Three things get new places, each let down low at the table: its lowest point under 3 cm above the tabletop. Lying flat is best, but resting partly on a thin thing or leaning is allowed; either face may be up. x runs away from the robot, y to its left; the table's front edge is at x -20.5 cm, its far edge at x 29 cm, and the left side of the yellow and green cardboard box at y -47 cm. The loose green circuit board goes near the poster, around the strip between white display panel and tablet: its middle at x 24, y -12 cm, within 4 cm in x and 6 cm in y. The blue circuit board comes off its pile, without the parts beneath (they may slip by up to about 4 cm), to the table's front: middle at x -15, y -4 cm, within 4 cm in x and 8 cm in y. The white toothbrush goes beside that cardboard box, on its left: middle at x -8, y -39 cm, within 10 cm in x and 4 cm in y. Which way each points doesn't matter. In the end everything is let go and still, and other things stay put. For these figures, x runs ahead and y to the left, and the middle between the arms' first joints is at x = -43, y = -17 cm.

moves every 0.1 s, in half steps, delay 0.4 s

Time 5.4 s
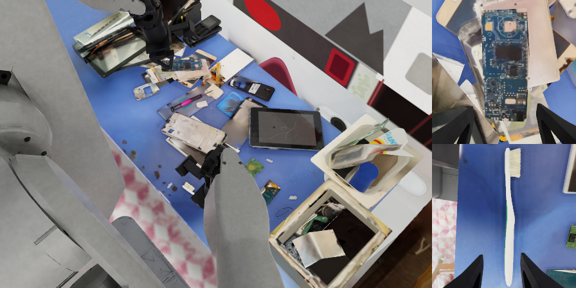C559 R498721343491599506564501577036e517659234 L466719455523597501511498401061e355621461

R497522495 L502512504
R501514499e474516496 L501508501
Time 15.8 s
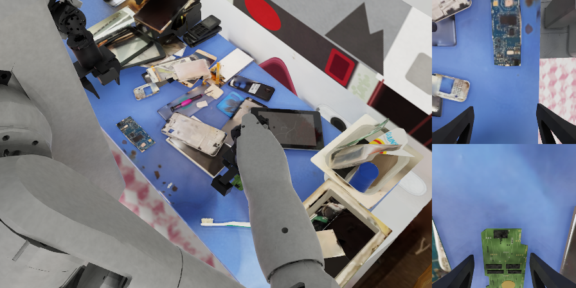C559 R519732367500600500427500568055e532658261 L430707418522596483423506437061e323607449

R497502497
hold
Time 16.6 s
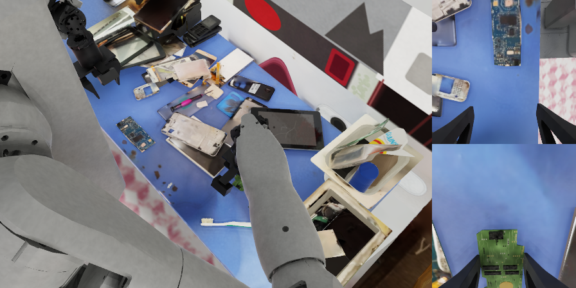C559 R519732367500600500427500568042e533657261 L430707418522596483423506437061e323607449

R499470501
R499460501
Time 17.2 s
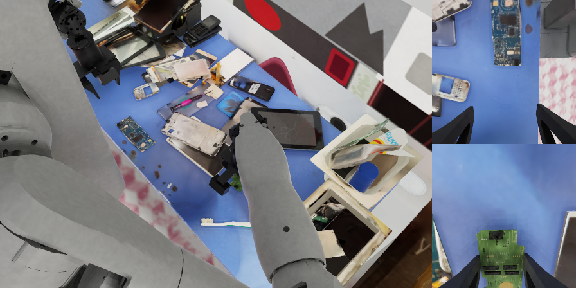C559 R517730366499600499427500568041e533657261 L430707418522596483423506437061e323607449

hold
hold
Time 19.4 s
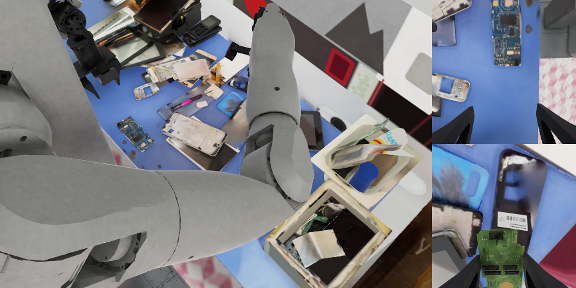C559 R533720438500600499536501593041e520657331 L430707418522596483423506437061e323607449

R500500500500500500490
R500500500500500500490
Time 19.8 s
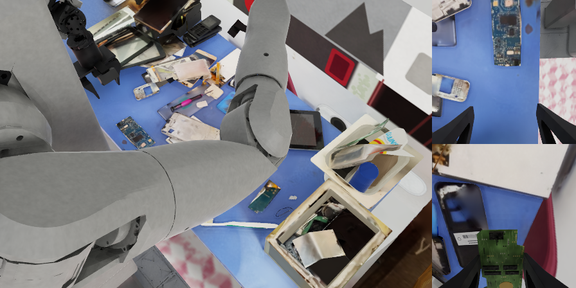C559 R533720451499600499555502584041e513651346 L430707418522596483423506437061e323607449

hold
hold
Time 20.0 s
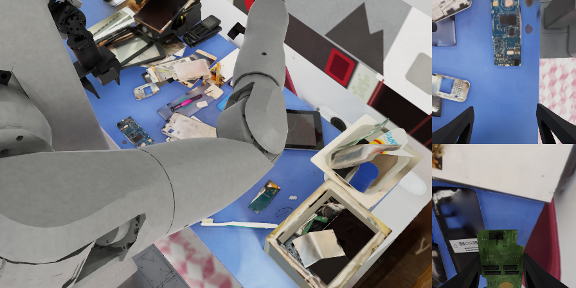C559 R532721451499600498554502584041e512651347 L430707418522596483423506437061e323607449

hold
R499502504505500497490
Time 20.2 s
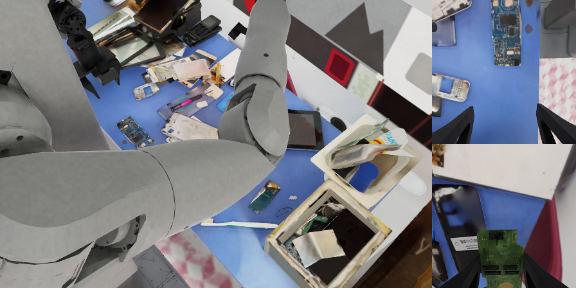C559 R533722450498600498555502583041e512651347 L430707418522596483423506437061e323607449

R499506507511500494490
R496510510514500491490
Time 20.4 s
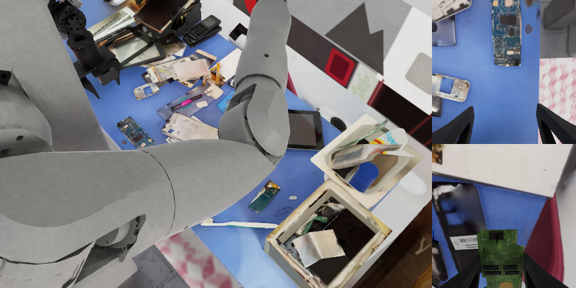C559 R534722450498600498555502583041e512651347 L430707418522596483423506437061e323607449

R500520503514502491490
R501522499512502492490
R499522499512502492490
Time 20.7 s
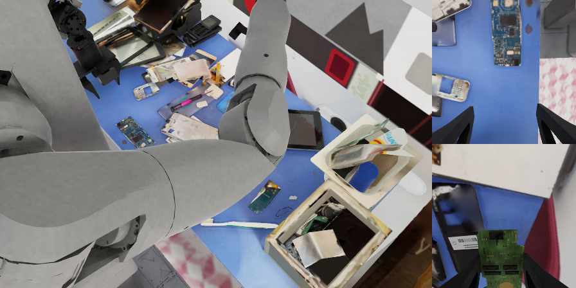C559 R533721452500600501555499584041e512651346 L430707418522596483423506437061e323607449

R500518503514502491490
R497514503511502494490
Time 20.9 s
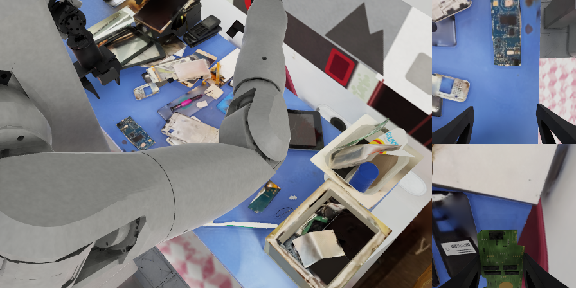C559 R533721454504600507555492583041e513653344 L430707418522596483423506437061e323607449

R497514500508500497490
R500512500508500494490
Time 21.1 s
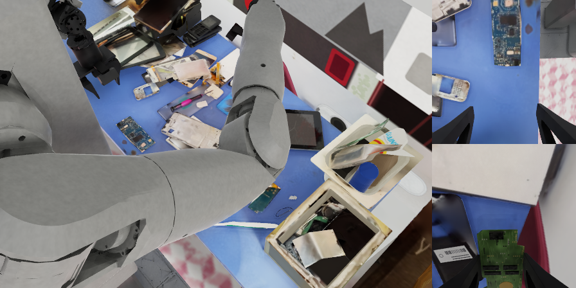C559 R533723454507599511555487583041e513655342 L430707418522596483423506437061e323607449

R501514499505502497490
R500518497
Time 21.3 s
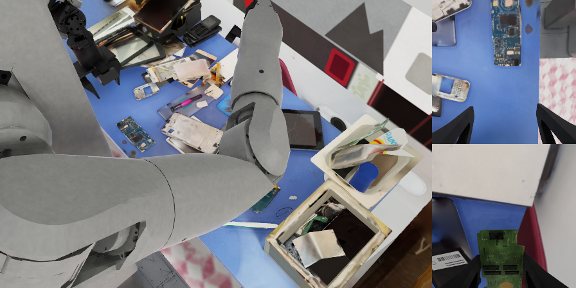C559 R533724455510598516555481582041e512657340 L430707418522596483423506437061e323607449

R499518499
R497518500
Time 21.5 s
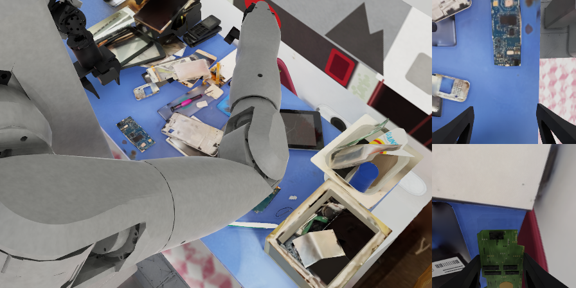C559 R533725455511598519554478581041e512658339 L430707418522596483423506437061e323607449

R496518499
R493518502
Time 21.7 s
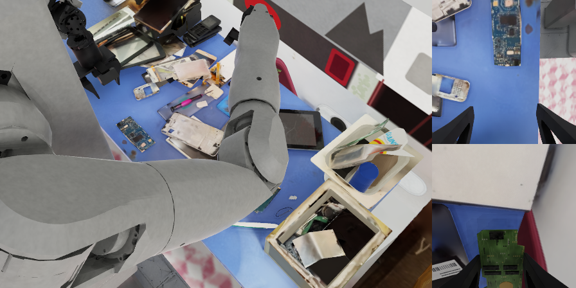C559 R533726455513597520554476580041e512659338 L430707418522596483423506437061e323607449

R492512500
R493506502
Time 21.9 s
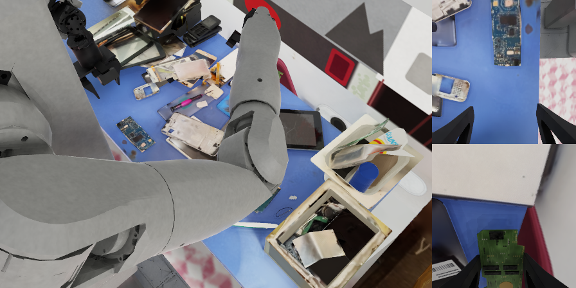C559 R535728454514597520555476580041e512660338 L430707418522596483423506437061e323607449

R494504500
R495502503
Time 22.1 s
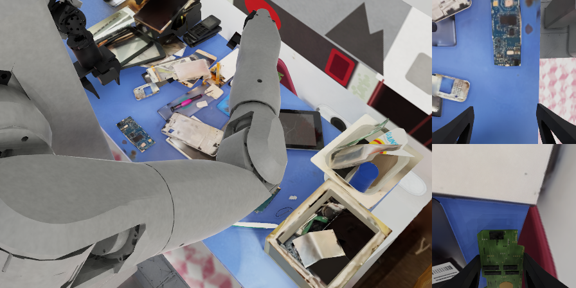C559 R535729454514597520555476580041e511660338 L430707418522596483423506437061e323607449

R493502502
R493500502
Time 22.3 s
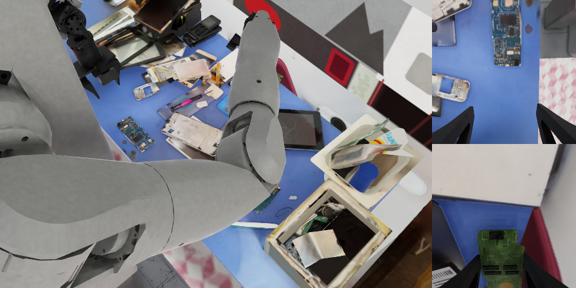C559 R535730454514597520555476580041e511660338 L430707418522596483423506437061e323607449

R496502502
hold
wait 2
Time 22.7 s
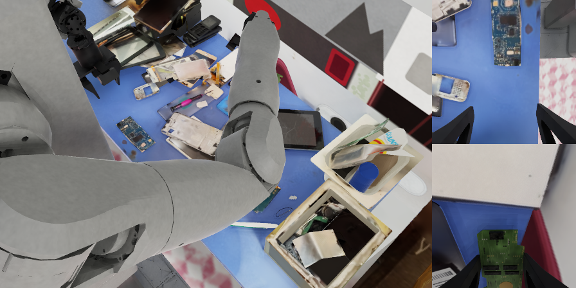C559 R535730454513597520555476580041e511660338 L430707418522596483423506437061e323607449

hold
hold
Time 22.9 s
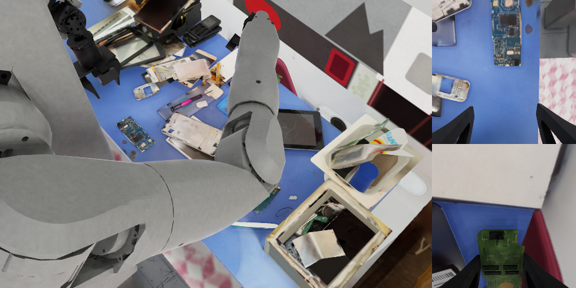C559 R535731454513597520555476580041e511660338 L430707418522596483423506437061e323607449

R500500500500500500514
R500500500500500500509
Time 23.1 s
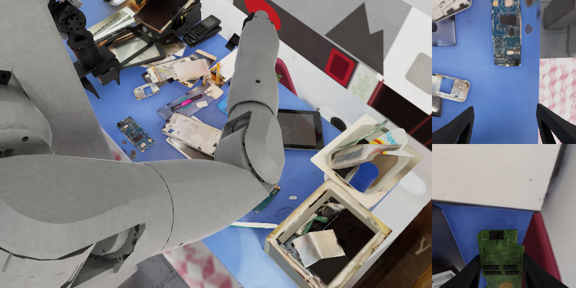C559 R534730455513597520555476580041e510660338 L430707418522596483423506437061e323607449

R501500499500500500508
hold
hold
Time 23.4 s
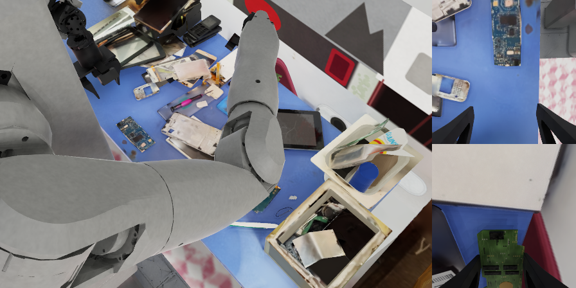C559 R534730455513597520555476580041e510660338 L430707418522596483423506437061e323607449

hold
R500476497
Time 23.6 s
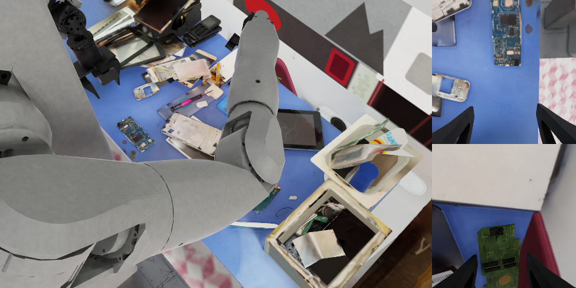C559 R534730455513597520555476580049e510660338 L430707418522596483423506437061e323607449

R497452497
R493426472
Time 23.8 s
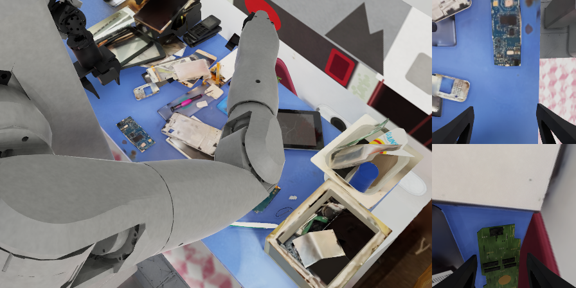C559 R534730455513597520555476580049e510660338 L430707418522596483423506437061e323607449

R502414443
R510426423
R514448418
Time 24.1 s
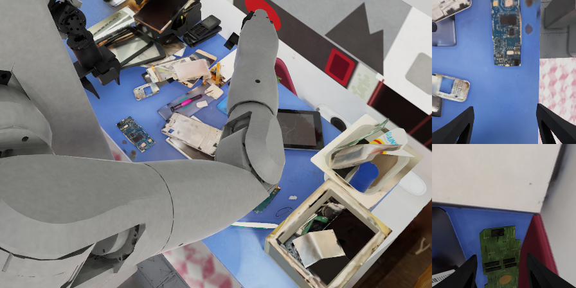C559 R532728455512597520555477580049e511660337 L430707418522596483423506437061e323607449

R509468436
R500482452
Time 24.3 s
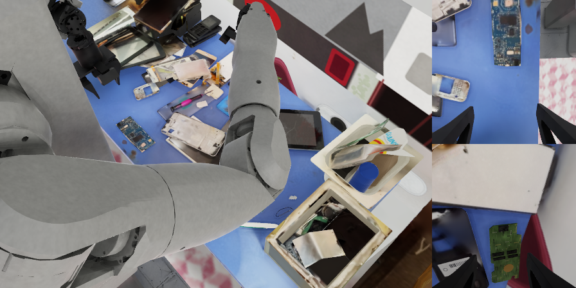C559 R529720452511597521555477580049e514660334 L430707418522596483423506437061e323607449

R504496474
R497498492
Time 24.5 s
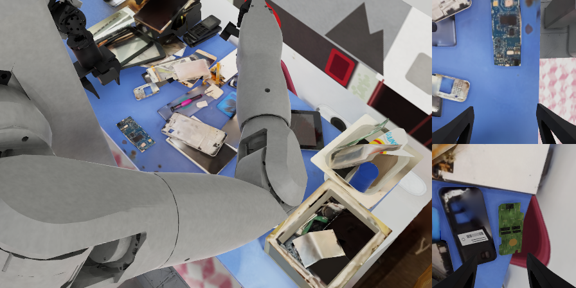C559 R530712446512597521555476580049e520660326 L430707418522596483423506437061e323607449

hold
hold
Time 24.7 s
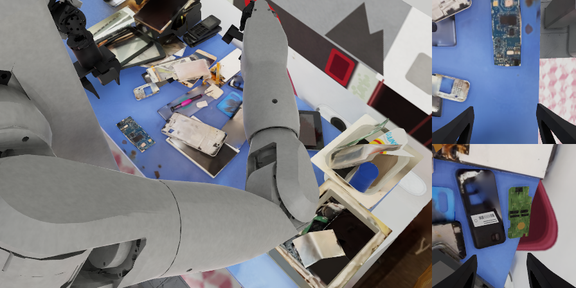C559 R532709439512597521555476580049e524660320 L430707418522596483423506437061e323607449

hold
hold
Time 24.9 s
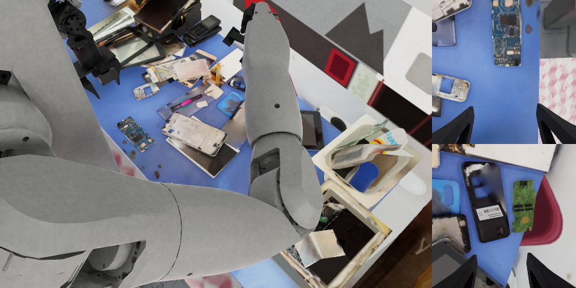C559 R532709437512597521555476580049e525660318 L430707418522596483423506437061e323607449

hold
hold
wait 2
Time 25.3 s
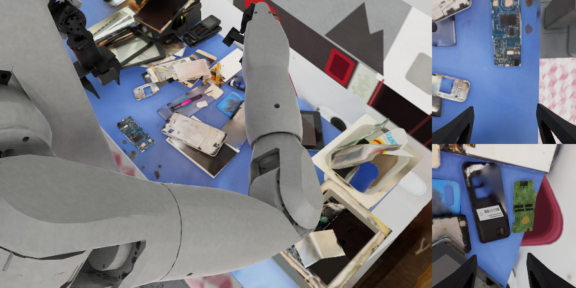C559 R532709437513597521555476580049e525660318 L430707418522596483423506437061e323607449

hold
hold
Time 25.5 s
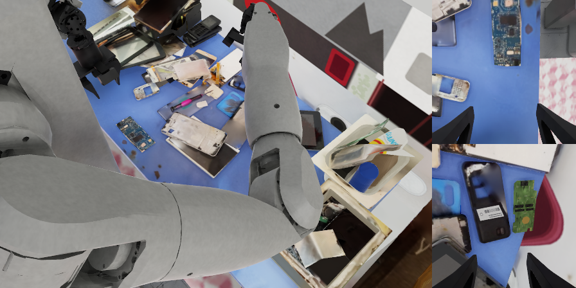C559 R532709437513597521555476580049e525660318 L430707418522596483423506437061e323607449

hold
hold
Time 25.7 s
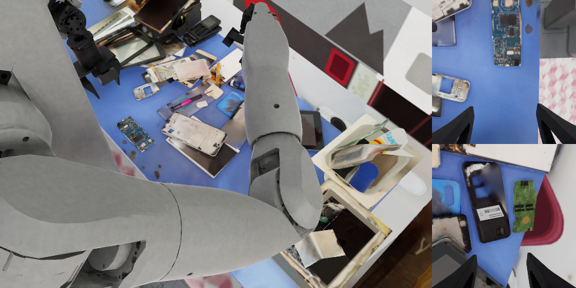C559 R532709437513597521555476580049e525660318 L430707418522596483423506437061e323607449

done
